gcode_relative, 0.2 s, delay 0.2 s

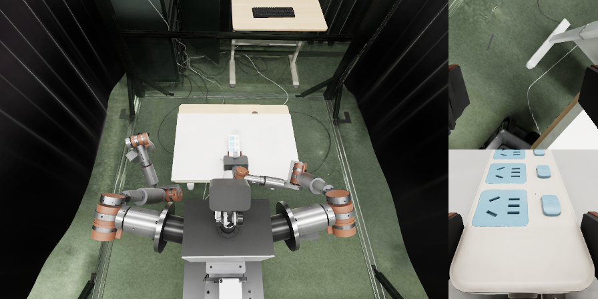R 479 -76 42, 86 -1 -51, 0 -100 1, 71. L 449 449 94, 25 0 -97, 64 -75 16, 72. Camera -187 30 1360, 47 -3 -88, -2 -100 2

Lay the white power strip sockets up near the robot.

T1 G91 G1 X0.3 Y-0.5 Z-1.8 A0.0 B0.0 C0.0 S50.2
T2 G91 G1 X0.0 Y0.0 Z0.0 A0.0 B0.0 C0.0 S71.2
